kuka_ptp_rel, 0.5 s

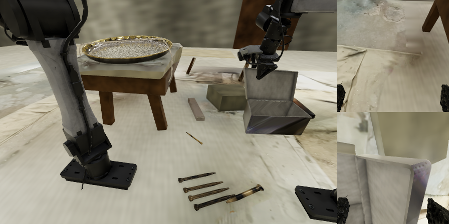R joints 16 115 119 -75 5 -78, 437 -197 214, 33 1 -94, 94 5 33, 78. L joints 63 91 94 -59 48 48, 274 585 313, 83 1 -56, 0 -100 -1, 94. Camera -254 80 385, 85 12 -51, 15 -99 1

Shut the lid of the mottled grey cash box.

R: PTP_REL {A1 0.50, A2 -4.49, A3 -7.64, A4 3.67, A5 0.13, A6 0.32}
R: GRIP(51.6)
